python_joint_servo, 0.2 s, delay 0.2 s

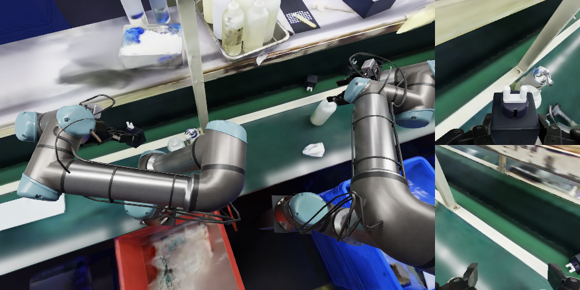R joints -109 -81 -113 -63 129 -252, 441 -422 317, 36 54 -76, 84 -55 1, 88. L joints -3 -46 -121 -129 69 -69, 232 357 306, 33 -43 -84, -39 -87 29, 58. Camera -100 2 1018, 39 3 -92, 3 -100 -2
right.servo_j([-1.907, -1.413, -1.979, -1.108, 2.247, -4.395])
right.gripper.move(0.088)
left.servo_j([-0.060, -0.796, -2.106, -2.258, 1.210, -1.200])
left.gripper.move(0.058)

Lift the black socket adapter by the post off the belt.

right.servo_j([-2.058, -1.738, -1.817, -0.912, 2.245, -4.340])
left.servo_j([0.270, -0.825, -2.243, -1.849, 1.171, -1.494])
left.gripper.move(0.018)
